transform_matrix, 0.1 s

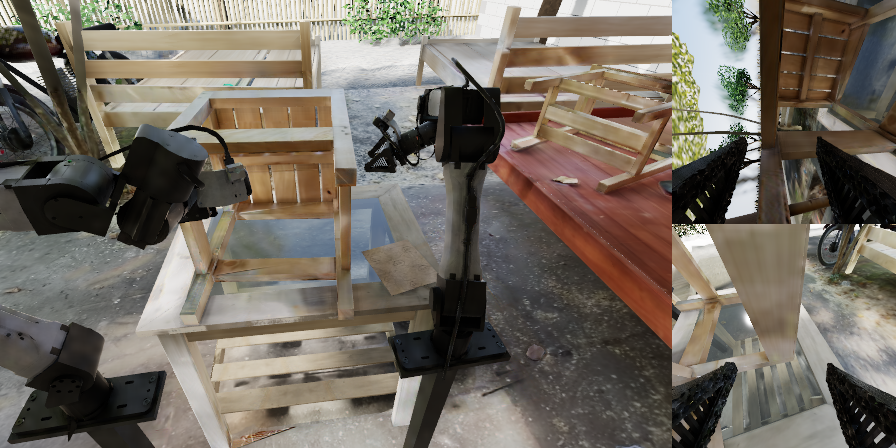R 465 -270 171, 27 82 -51, 94 -34 -6, 94. L 190 100 320, 98 -12 -15, -16 -7 -98, 76. Camera -345 -37 581, 79 -14 -59, -17 -99 0
right matrix: 0.225 0.937 0.267 0.465 0.461 -0.344 0.818 -0.270 0.858 -0.061 -0.510 0.171; gripper: 0.094
left matrix: -0.108 -0.163 0.981 0.190 -0.990 -0.072 -0.121 0.100 0.091 -0.984 -0.154 0.320; gripper: 0.076

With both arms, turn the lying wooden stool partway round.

right matrix: 0.145 0.972 0.183 0.467 0.392 -0.227 0.892 -0.250 0.908 -0.058 -0.414 0.173
left matrix: -0.037 -0.053 0.998 0.202 -0.998 -0.048 -0.040 0.099 0.050 -0.997 -0.052 0.336; gripper: 0.075
